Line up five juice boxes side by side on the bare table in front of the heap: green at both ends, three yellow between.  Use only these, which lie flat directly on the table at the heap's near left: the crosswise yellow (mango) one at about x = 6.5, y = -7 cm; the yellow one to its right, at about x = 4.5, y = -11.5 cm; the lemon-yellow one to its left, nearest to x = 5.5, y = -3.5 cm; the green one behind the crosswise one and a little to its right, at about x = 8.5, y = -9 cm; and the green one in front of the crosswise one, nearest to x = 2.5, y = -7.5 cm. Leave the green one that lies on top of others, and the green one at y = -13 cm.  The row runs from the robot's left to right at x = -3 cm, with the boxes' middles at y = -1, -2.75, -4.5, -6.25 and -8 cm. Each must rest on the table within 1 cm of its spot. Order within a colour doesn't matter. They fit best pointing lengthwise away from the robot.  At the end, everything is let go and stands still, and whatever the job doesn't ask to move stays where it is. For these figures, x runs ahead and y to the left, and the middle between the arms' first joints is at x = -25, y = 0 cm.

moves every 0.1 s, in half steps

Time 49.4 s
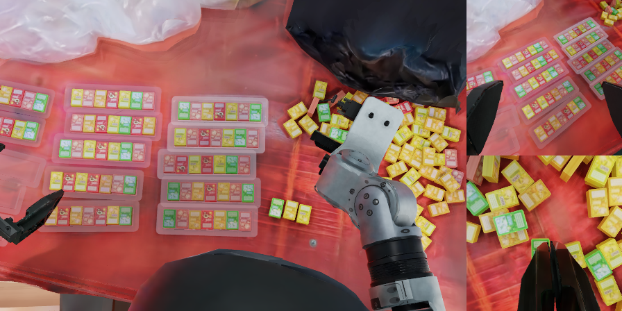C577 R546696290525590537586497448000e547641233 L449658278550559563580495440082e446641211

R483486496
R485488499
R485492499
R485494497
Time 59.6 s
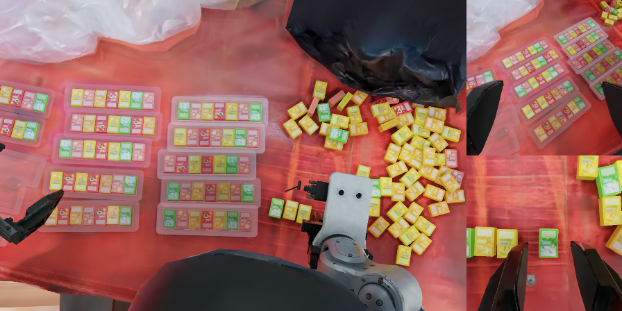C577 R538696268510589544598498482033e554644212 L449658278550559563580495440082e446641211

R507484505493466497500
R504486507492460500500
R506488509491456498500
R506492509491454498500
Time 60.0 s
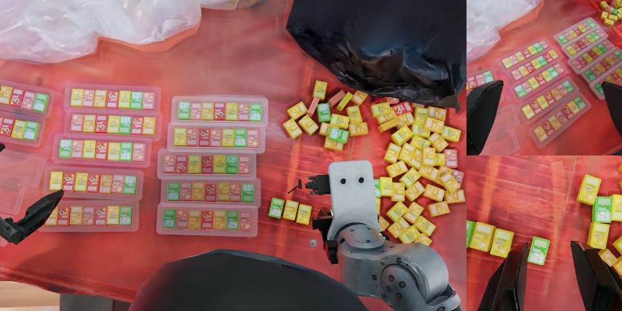C577 R540693271501590543600496507033e561640218 L449658278550559563580495440082e446641211

R510496508489456498500
R512498510489456496500
R515500511491458496500
R517500513491458496500
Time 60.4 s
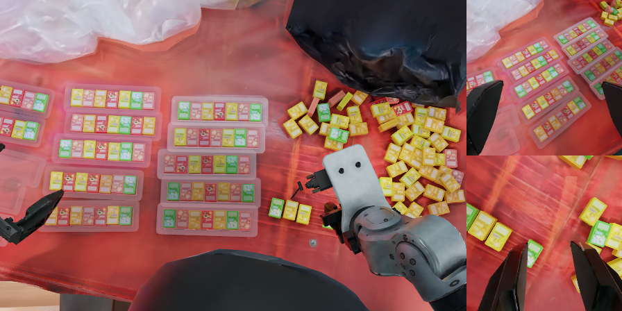C577 R541692274490592537594496535033e567634225 L449658278550559563580495440082e446641211

R520500514493458495500
R520500516493458495500
R520502516493458495500
R522502517493458495500
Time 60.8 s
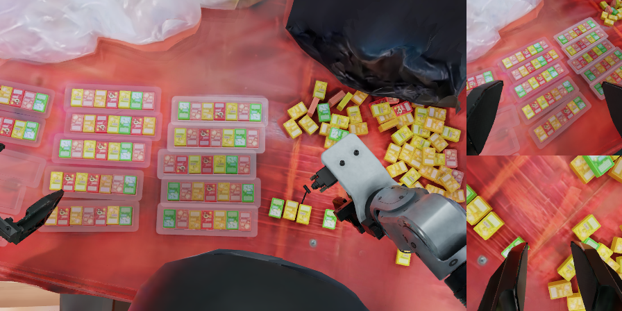C577 R543691276483594530582496557033e570628231 L449658278550559563580495440082e446641211

R525502519495458495500
R525500521495458495500
R526500523497458495500
R529500526497458495500
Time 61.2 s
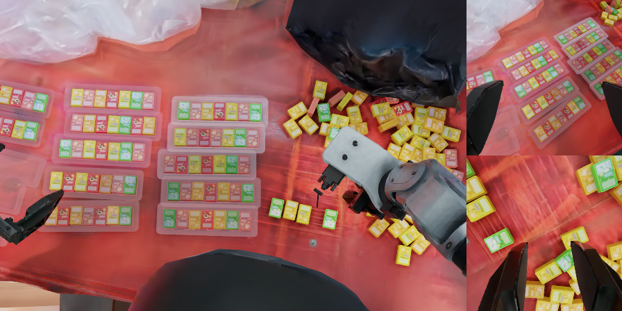C577 R546692280477595520561498580033e570622237 L449658278550559563580495440082e446641211

R526502525497460495500
R524502523497464495500
R521500520499472496500
R521500520499476496500
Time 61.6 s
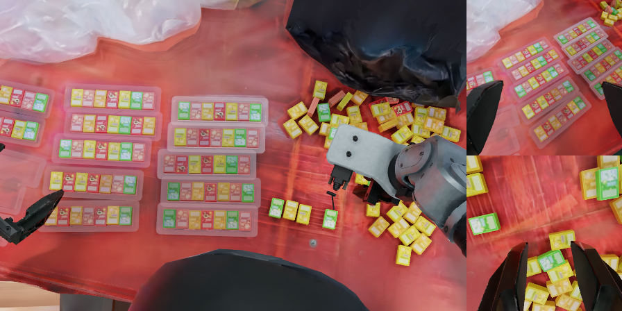C577 R548693282475596511541500591033e567621241 L449658278550559563580495440082e446641211

R519502522499474496500
R517500521501480496500
R519500518501486496500
R516500515502488498500
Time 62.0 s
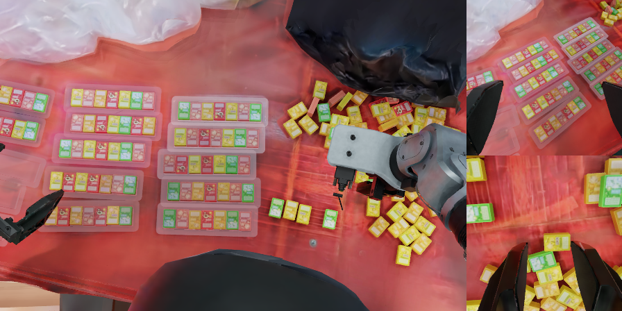C577 R548694283474596505528502596033e564621243 L449658278550559563580495440082e446641211

R516498515503494497500
R513494513
R511492512
R513492511
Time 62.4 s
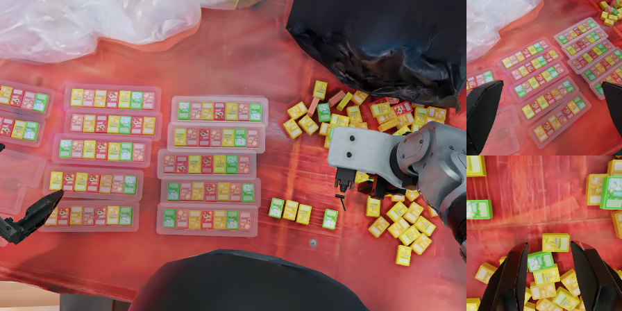C577 R549695283474597505525502597033e564622244 L449658278550559563580495440082e446641211

R513492511
R511492512
R511494512
R513494511
R511492514
R509492512
R511492512
R511494512
R511494514
R516500515
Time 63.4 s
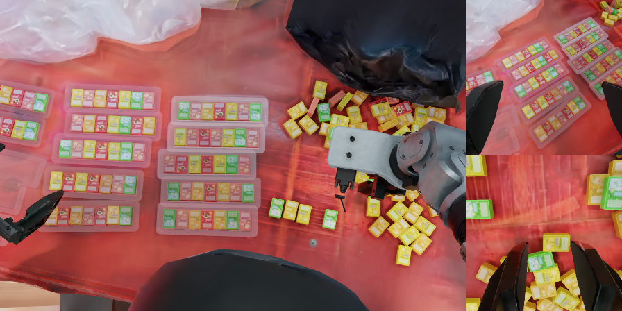C577 R549695283474597505525502597033e563622244 L449658278550559563580495440082e446641211

R516506515
R518512514
R517514511
R516510509
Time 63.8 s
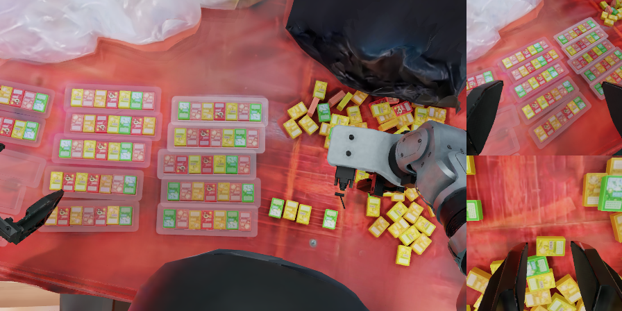C577 R549697285474596506524501597033e560624245 L449658278550559563580495440082e446641211

R518510506
R516512507
R514508507
R516504507
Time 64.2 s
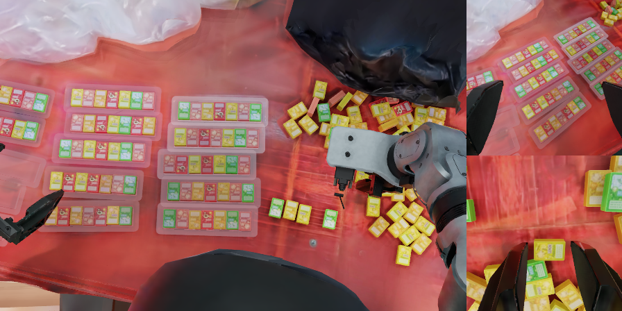C577 R549699285474596506524501597033e557626246 L449658278550559563580495440082e446641211

R515504505
R511504504
R513500505
R513498505
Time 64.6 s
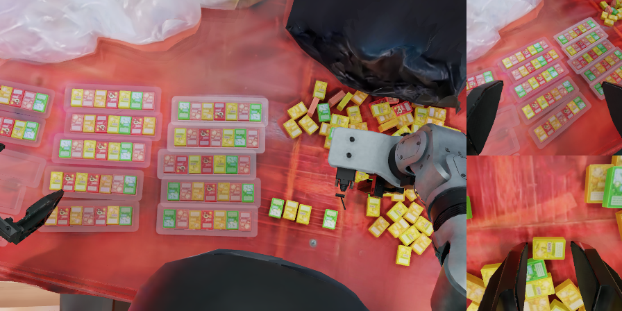C577 R550700285475597506524501597033e556626246 L449658278550559563580495440082e446641211

R510498506
R510498506
R511496504
R512496506
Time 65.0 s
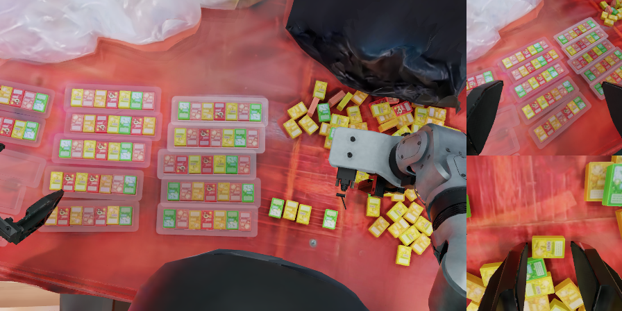C577 R550700285475597506525501597033e556626246 L449658278550559563580495440082e446641211

R512496506
R510498506
R512496506
R513496505
